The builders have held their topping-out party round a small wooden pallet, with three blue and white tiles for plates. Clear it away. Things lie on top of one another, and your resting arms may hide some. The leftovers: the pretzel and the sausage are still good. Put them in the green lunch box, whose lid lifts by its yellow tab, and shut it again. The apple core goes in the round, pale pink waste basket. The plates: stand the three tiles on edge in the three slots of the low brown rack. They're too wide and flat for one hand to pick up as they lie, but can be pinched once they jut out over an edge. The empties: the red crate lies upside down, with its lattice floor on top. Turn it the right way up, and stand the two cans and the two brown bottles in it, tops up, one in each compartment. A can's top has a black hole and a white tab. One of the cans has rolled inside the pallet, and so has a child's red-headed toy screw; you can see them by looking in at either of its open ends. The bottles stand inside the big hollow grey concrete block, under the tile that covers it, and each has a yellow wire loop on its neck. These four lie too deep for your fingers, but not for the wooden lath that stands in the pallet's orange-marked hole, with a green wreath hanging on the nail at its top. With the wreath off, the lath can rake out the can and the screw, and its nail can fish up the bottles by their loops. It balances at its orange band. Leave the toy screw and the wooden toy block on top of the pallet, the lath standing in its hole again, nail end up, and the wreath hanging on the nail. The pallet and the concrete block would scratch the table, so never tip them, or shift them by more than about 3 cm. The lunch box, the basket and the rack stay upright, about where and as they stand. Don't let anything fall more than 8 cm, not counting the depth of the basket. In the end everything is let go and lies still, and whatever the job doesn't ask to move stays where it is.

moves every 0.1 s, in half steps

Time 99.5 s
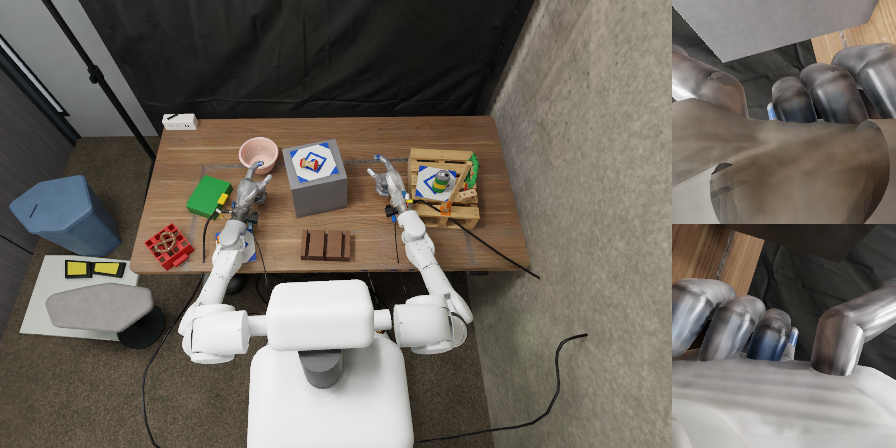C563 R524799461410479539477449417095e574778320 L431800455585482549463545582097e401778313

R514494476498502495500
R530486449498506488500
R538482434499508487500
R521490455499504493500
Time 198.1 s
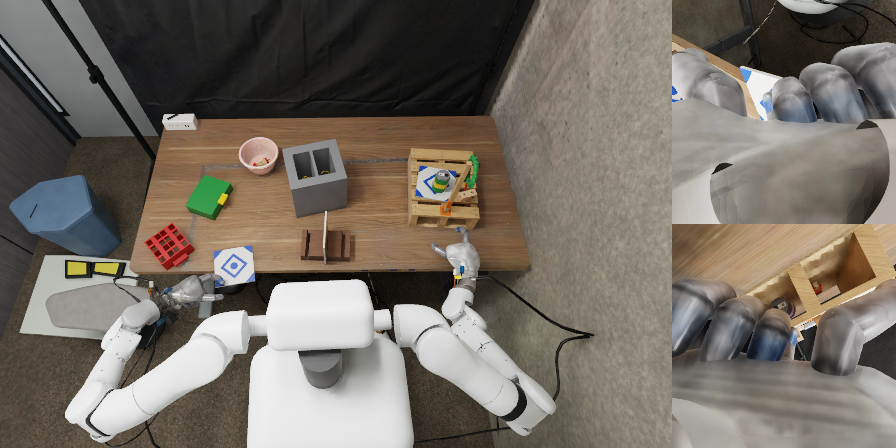C563 R588818397452553570414488450095e600748263 L395824352588547489478559577069e370735256

L508502475484470481500e520496456
L508502475484470481500e523496455
L508502475482470480495
L507500477482470480495
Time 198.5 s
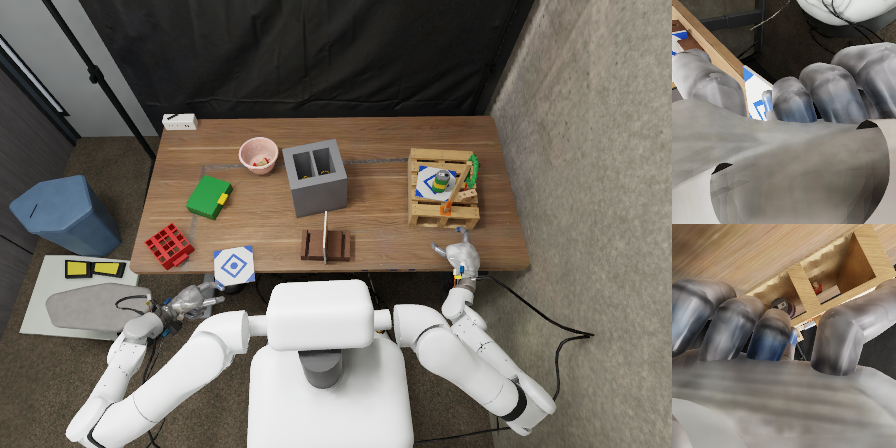C563 R588818397452553570414488450095e600748263 L396824348594533504472571564064e373734249

L507500477484470481495
L508502475484472481500
L509502478482472480500
L508502480482470480500
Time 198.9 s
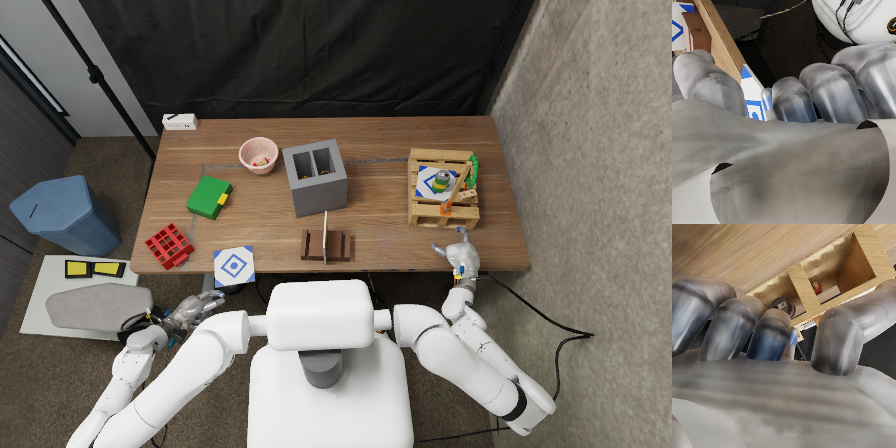C563 R588818397452553570414488450095e600748263 L397824345596522518471581552059e376731243

L509504482483470482494
L509506484483470482494
L509506489484472481500
L508506492484472481500
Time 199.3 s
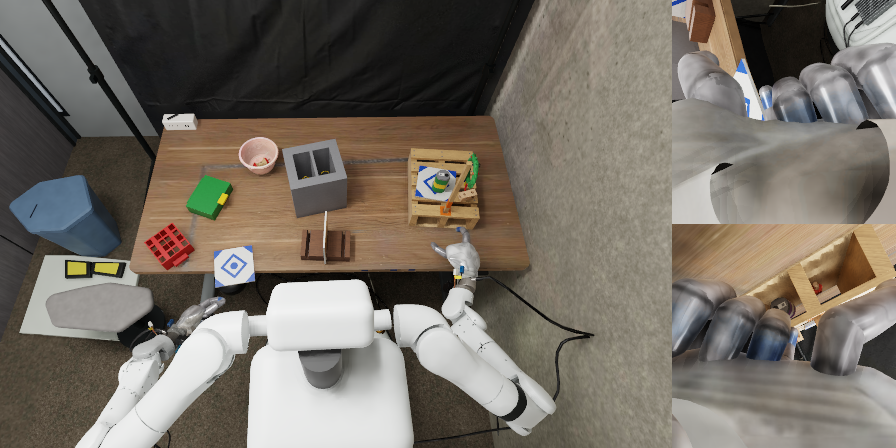C563 R588818397452553570414488450095e600748263 L398825342591511539474590534053e380730237

L508510497482472480494
L509512499483472478494
L510516508484472481500
L509518515484470481500
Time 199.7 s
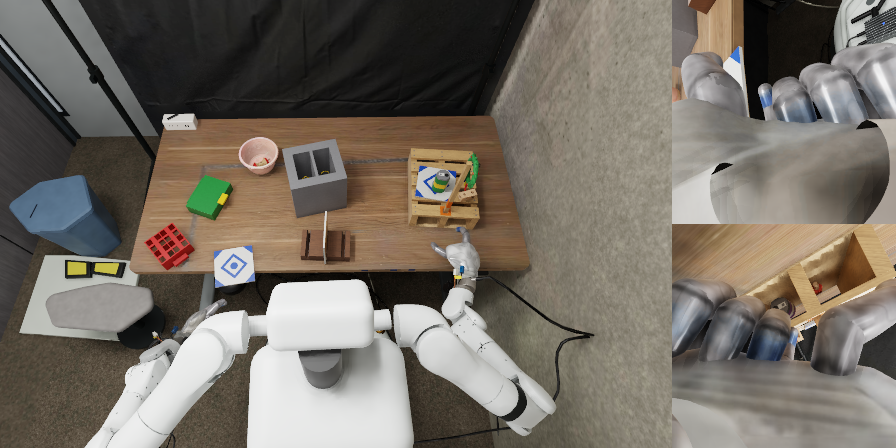C563 R588818397452553570414488450095e600748263 L399828343582505557482597518046e383731235

L508522527487472479495
L506526537487472479494
L505530545486474481495
L505528545489478485500
